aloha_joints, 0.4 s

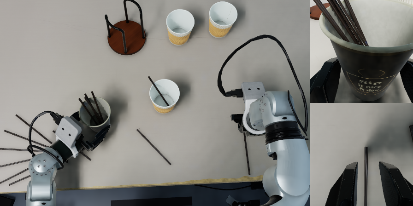R joints -76 -55 60 44 93 84 -14, 313 -238 32, 9 -1 -100, 6 -100 1, 22. L joints -11 21 3 2 -10 10 -43, 328 124 41, 74 -63 -26, -65 -76 1, 61. Camera 65 -18 939, 32 0 -95, 1 -100 0
[-0.189, 0.375, 0.059, 0.036, -0.177, 0.181, -0.755, 0.75, -1.329, -0.961, 1.042, 0.767, 1.623, 1.463, -0.242, 0.27]

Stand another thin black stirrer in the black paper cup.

[-0.189, 0.375, 0.059, 0.036, -0.177, 0.181, -0.755, 0.71, -1.286, -0.937, 1.061, 0.774, 1.582, 1.397, -0.201, 0.25]
